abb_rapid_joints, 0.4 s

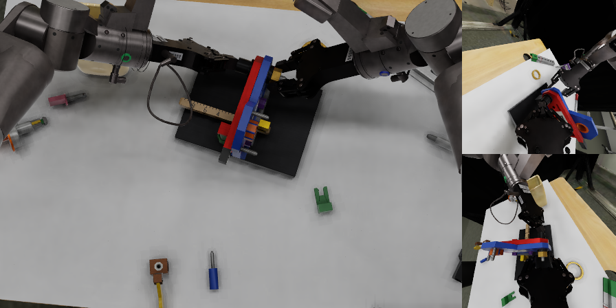R joints 44 20 -47 -46 10 19 69, 479 -46 82, -6 73 -68, 92 -22 -32, 34. L joints -46 25 67 -48 -67 34 -45, 495 29 79, 10 -86 -50, -53 -47 71, 0. Camera 149 -7 1087, 20 2 -98, 10 -99 0
T_ROB_R: MoveAbsJ [43.7,19.7,-47.3,-46.1,10.4,19.0,69.1], vmax, fine, tool0;
T_ROB_R: g_MoveTo 33.8;
T_ROB_L: MoveAbsJ [-45.8,25.1,67.1,-48.4,-66.7,34.2,-44.7], vmax, fine, tool0;
T_ROB_L: g_MoveTo 0.0;

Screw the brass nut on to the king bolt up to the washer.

T_ROB_R: MoveAbsJ [43.4,20.0,-47.2,-46.9,10.4,19.3,69.0], vmax, fine, tool0;
T_ROB_R: g_MoveTo 36.3;
